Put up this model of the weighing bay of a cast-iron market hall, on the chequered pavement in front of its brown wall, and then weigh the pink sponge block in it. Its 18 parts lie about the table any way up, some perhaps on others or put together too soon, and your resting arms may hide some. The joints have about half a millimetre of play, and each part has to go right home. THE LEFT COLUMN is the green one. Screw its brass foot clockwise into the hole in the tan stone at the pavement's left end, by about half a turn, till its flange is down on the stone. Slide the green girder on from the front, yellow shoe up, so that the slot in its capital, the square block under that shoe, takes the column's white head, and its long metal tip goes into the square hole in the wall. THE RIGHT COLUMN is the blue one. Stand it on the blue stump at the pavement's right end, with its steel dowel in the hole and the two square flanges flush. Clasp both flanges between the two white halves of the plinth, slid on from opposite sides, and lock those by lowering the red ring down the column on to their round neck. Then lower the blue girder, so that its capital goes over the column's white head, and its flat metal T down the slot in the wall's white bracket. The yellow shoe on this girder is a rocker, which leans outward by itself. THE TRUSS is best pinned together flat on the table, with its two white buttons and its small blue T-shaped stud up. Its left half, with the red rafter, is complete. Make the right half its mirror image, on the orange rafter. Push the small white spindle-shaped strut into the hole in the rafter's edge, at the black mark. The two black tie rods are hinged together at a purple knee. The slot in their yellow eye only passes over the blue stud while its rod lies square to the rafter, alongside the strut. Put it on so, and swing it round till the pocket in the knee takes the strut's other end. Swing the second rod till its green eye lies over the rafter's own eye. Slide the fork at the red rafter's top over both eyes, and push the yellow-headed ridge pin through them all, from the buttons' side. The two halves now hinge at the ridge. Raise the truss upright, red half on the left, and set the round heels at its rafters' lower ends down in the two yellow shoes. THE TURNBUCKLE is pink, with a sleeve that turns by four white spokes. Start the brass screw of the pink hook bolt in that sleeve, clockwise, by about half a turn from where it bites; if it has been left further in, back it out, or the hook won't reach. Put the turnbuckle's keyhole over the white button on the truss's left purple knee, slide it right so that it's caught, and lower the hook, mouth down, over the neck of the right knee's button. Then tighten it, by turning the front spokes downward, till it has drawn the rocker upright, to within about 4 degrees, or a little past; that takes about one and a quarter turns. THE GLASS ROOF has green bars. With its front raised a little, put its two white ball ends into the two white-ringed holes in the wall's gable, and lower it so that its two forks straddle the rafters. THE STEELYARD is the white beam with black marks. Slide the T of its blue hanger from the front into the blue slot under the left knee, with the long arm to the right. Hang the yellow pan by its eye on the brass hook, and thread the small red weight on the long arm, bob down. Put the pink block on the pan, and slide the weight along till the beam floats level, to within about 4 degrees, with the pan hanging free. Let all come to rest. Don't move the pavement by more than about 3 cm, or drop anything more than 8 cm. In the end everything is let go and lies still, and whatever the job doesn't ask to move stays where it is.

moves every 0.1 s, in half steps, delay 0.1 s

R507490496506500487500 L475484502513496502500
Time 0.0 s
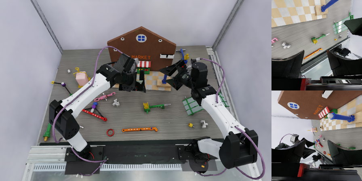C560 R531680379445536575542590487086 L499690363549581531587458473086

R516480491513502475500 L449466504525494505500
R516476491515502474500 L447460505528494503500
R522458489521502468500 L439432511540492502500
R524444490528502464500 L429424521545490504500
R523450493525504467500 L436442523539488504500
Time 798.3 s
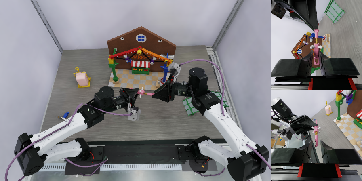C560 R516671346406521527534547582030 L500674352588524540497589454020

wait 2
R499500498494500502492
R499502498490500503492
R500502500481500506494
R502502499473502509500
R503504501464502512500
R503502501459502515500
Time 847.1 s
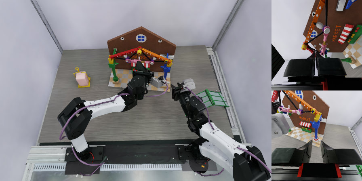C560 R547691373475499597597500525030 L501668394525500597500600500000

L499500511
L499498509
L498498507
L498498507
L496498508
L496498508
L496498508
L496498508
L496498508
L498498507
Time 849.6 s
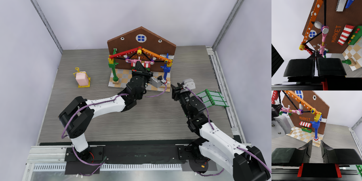C560 R547691373475499597597500525030 L501670395526498597502600502000

L500536494496498506500
L498540494496498508500
L499544496494500508500
L499548498494500508500
L500552500493500511500
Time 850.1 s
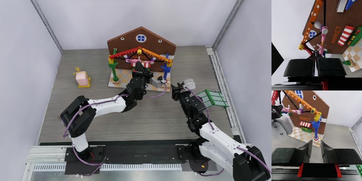C560 R547691373475499597597500525030 L501671395526495596504600504000

L501554502491500511500
L501558504491500511500
L500558506490500514500
L501562508490500514500
L499564511488500514500
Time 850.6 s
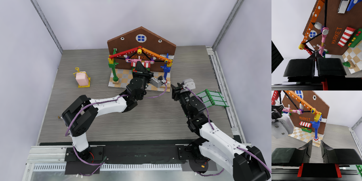C560 R547691373475499597597500525030 L501671396526493596506600506000

L500566513488500514500
L499566511487500517500
L501566508485500518500
L498554494487500517500
L498542480489500512500
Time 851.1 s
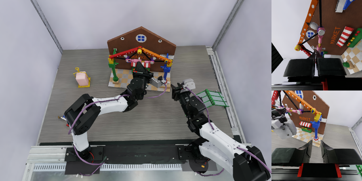C560 R547691373475499597597500525030 L501674397525494597505600505000

L498536480491500511500
L495534472491500511500
L495524470492500509500
L495522466492500509500
L493514465494500506500
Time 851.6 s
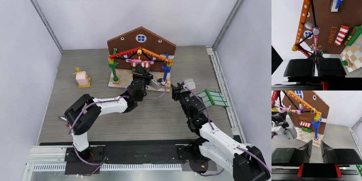C560 R547691373475499597597500525030 L501678396526497597502600503000

L488506464496500506500
L486504464495498504500
L488502468
L490500474
L489504478
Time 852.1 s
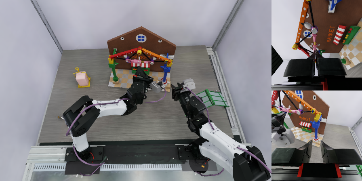C560 R547691373475499597597500525030 L502678393527498596501600502000

L488506483495498504500
L488506483
L488504483
L488504483
L488504483
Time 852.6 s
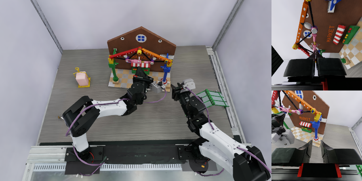C560 R547691373475499597597500525030 L502678392527498596501600502000

L490504482
L490504482
L491504484
L491504484
L490504482
L490504482
L488486483
L488468483
L488450483
L491436484
L495436491
L496444495
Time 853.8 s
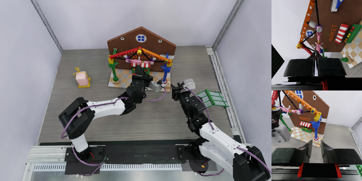C560 R547691373475499597597500525030 L501672392527499596500600501000

L496470501
L496488506
L496496501
L496498506
L495500512
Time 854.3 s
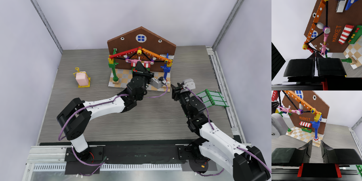C560 R547691373475499597597500525030 L501668393526499596500600501000

L495500512
L499506515
L503514516
L505516515
L503516510
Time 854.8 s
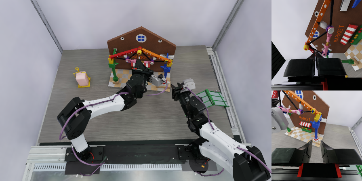C560 R547691373475499597597500525030 L501666395526498597501600502000

L503512503
L503510501
L503510501
L503510501
L503510501
L503512501
L502510499
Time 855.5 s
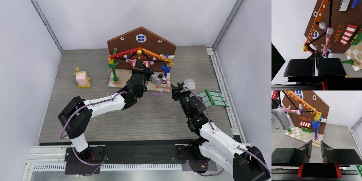C560 R547691373475499597597500525030 L501667396526498597501600501000

L500510500
L500508500
L500506500
L500506500
L500506500
L500506500
L500506500
L500504500
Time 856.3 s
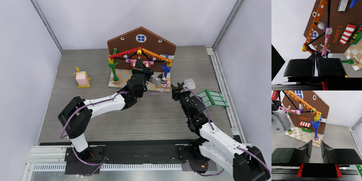C560 R547691373475499597597500525030 L501667396526500597500600500000

hold
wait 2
L500506500
L500510500
L499514498
L499516496
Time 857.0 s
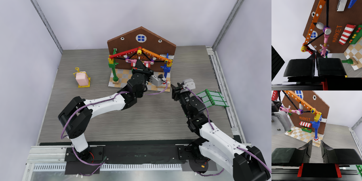C560 R547691373475499597597500525030 L501668396526501597499600500000

L498516492
L497516490
L496520489
L498524486
L498524486
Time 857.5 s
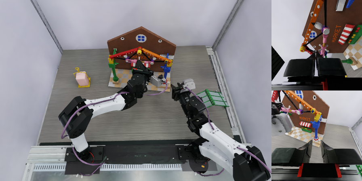C560 R547691373475499597597500525030 L501669396526501597499600499000

L498524486
L496524489
L498526488
L499530490
L499534490
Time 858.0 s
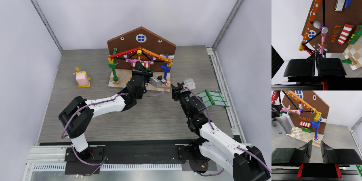C560 R547691373475499597597500525030 L501670395526499597501600500000

L499538492
L499542492
L500544494497500505500
L501548496496498508500
L501550497494498508500
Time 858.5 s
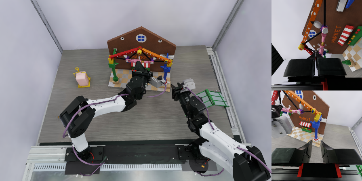C560 R547691373475499597597500525030 L501671396526497597503600503000

L501552497495500510500
L497540499496500508500
L496528499
L498520501
L499520503
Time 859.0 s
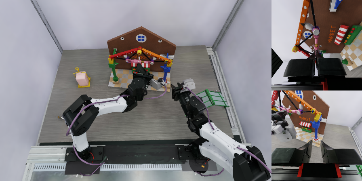C560 R547691373475499597597500525030 L502677396526500597500600500000

L497516505
L496514506
L495514504
L497510503
L495508491
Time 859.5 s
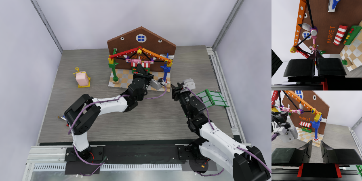C560 R547691373475499597597500525030 L502678397526500597500600500000

L494508481
L491506473
L491506467
L489500466
L490490463
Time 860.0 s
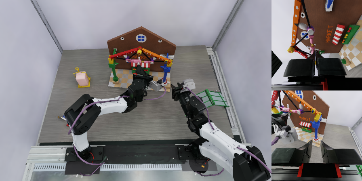C560 R547691373475499597597500525030 L502681396527502596498600498000

L488480464505498496500
L486474464506496494500
L486472469506496494500
L485474473506496494500
L484476478504496494500
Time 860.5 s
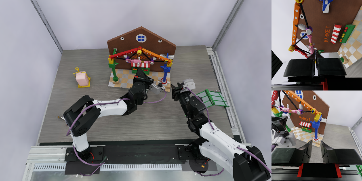C560 R547691373475499597597500525030 L502682393527503596497600498000

L486476482504496494500
L486478482504498494500
L488478481505498496500
L488480483505498496500
L488480483505498496500
L488480483505498496500
L488480483505498496500
L488480483505498496500
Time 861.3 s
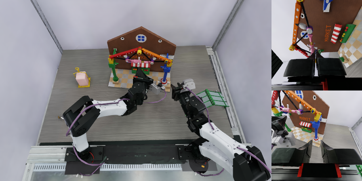C560 R547691373475499597597500525030 L501682392526503596497600498000

L491480484505498496500
L494482489505498496500
L496490495
hold
hold
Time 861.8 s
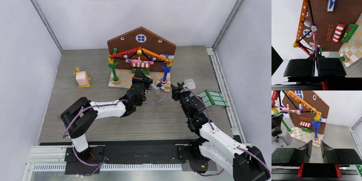C560 R547691373475499597597500525030 L500678390526500597501600500000

L500504500
L500504500
hold
L500504500
L500504500
L500504500
L500504500
L500504500
L500488500
L500470500
L500452500
L500438500
L504440507
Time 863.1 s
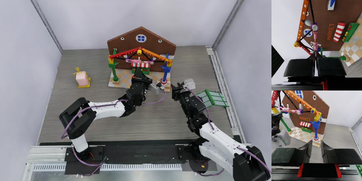C560 R547691373475499597597500525030 L500676390525500597499600500000

L506452513
L506478519
L505494523
L506498519
L506500525
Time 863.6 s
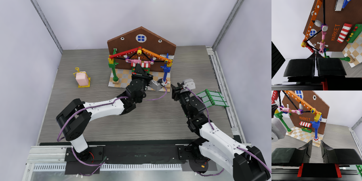C560 R547691373475499597597500525030 L500669390525498597501600502000

L507504529
L507506529
L510510524497502505500
L511514520496504506500
L512512517496504506500
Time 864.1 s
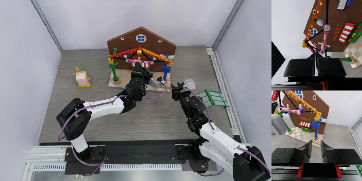C560 R547691373475499597597500525030 L499668392524498597501600502000

L512512517496504506500
L510512518
L510510518
L510510518
L510510518
L510510518
L510510518
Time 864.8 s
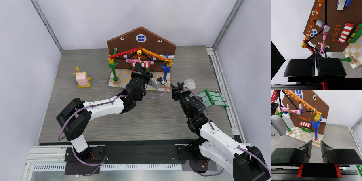C560 R547691373475499597597500525030 L500669392525498597501600502000

L507510515
L505510509
L503506503
hold
hold
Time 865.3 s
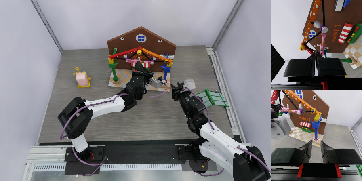C560 R547691373475499597597500525030 L501670394526500597499600500000

hold
L501504502
L501508502
L501512502
L500514500
L499514498
L499512496
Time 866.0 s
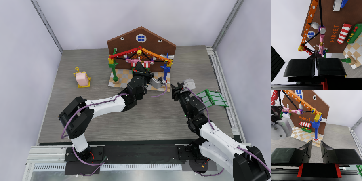C560 R547691373475499597597500525030 L501671395526501596498600499000

L496514495
L496516493
L496522493
L496526493
L496528495
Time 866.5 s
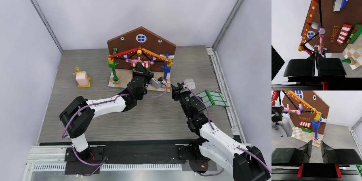C560 R547691373475499597597500525030 L501672395526500596499600500000

L496530495
L497534497
L497536499
L496538499
L496538501
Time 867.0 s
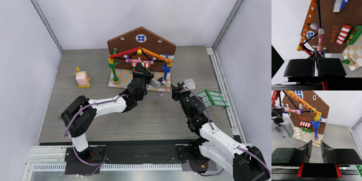C560 R547691373475499597597500525030 L502673395526499596500600501000

L494538502
L495536504
L496534506
L496532506
L494532508
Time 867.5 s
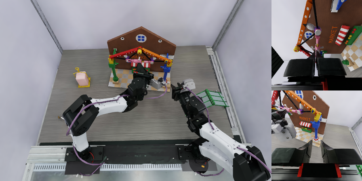C560 R547691373475499597597500525030 L502676396526499597500600501000

L494528508
L496526506
L495524504
L494524502
L494524502
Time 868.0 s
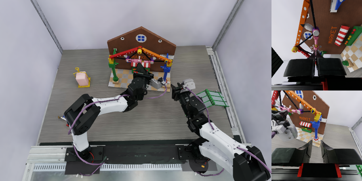C560 R547691373475499597597500525030 L502677397526498596500600502000

L494524502
L494524502
L494524502
L496524499
L496524499
L496522499
L496518499
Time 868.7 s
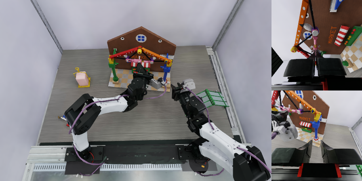C560 R547691373475499597597500525030 L502677398526498596501600502000

L497516499
L497516499
L497514499
L497514499
L497514499
L497514499
L497514499
L497514499
L497510499
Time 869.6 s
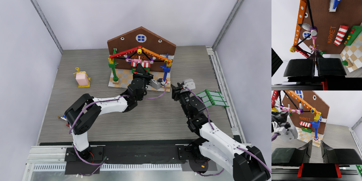C560 R547691373475499597597500525030 L501679397526499596500600501000

hold
L501496497
L501496497
L501496497
L501496497
L501496497
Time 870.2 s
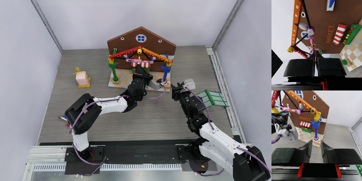C560 R547691373475499597597500525030 L501680398526500597498600500000

L501494497
L501492497
L501488497
L501486497504500494500
L502486499504500494500
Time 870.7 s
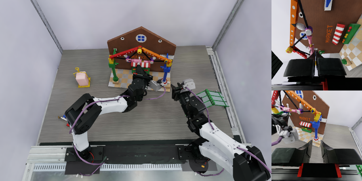C560 R547691373475499597597500525030 L501681398526502596497600499000

L501486489504500494500
L500486479504500494500
L500486479504500494500
L499476477506500492500
L502464474507500489500
L501460470509500489500
L498454469508498487500
